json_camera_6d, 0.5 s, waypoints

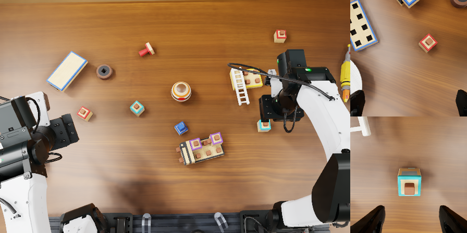R 278 0 850, 1 31 95, 100 -3 -1, 53. L -302 32 734, -15 -19 97, 96 -28 9, 85. Camera 903, 0 -31 -95
{"right": {"position": [0.278, 0.000, 0.850], "rotation": [-0.023, -0.950, 0.312, 1.000, -0.026, -0.006], "gripper": 0.053}, "left": {"position": [-0.302, 0.032, 0.734], "rotation": [-0.254, -0.941, -0.222, 0.956, -0.279, 0.089], "gripper": 0.085}}

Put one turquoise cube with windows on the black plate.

{"right": {"position": [0.276, 0.007, 0.860], "rotation": [-0.032, -0.949, 0.315, 0.999, -0.032, 0.005], "gripper": 0.054}, "left": {"position": [-0.302, 0.031, 0.734], "rotation": [-0.254, -0.941, -0.222, 0.956, -0.279, 0.089], "gripper": 0.086}}
